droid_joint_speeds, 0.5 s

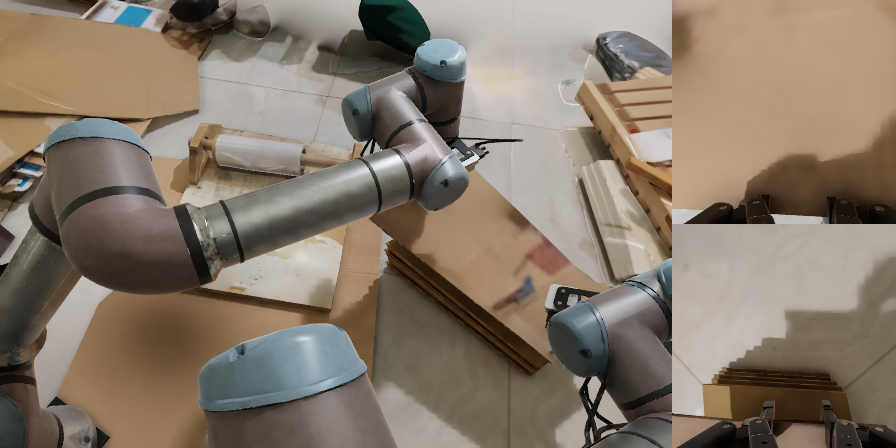R joints 52 -68 92 -118 -85 -101, 596 -483 140, 10 4 -99, -90 43 -7, 40. L joints 56 -43 49 -100 -98 -93, 736 -150 164, -2 -15 -99, -87 49 -6, 40. Camera 189 -251 900, 45 27 -85, 51 -86 0

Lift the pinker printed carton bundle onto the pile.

[0.00, 0.00, -0.01, 0.01, -0.01, 0.00, 0.54, 0.00, 0.00, 0.00, -0.01, 0.00, 0.00, 0.54]
